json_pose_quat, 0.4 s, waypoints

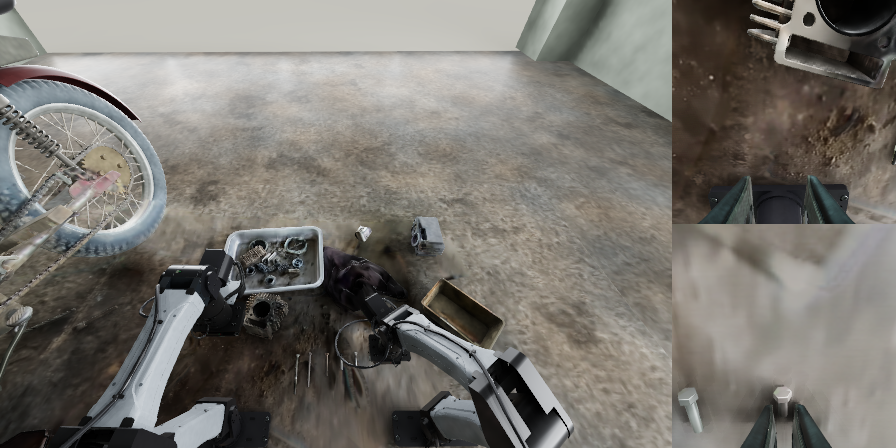R 159 -150 15, -2 0 -100, 0 -100 0, 11. L 184 248 161, -1 0 -100, 0 -100 0, 26. Camera -46 -13 825, 66 0 -75, 0 -100 0
{"right": {"position": [0.159, -0.150, 0.015], "rotation": [0.000, -1.000, 0.000, 0.008], "gripper": 0.011}, "left": {"position": [0.184, 0.248, 0.161], "rotation": [0.001, -1.000, 0.001, 0.007], "gripper": 0.026}}

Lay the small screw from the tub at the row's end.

{"right": {"position": [0.164, -0.147, 0.030], "rotation": [0.023, -0.999, 0.000, -0.026], "gripper": 0.028}, "left": {"position": [0.184, 0.247, 0.161], "rotation": [-0.003, -1.000, 0.002, 0.006], "gripper": 0.028}}
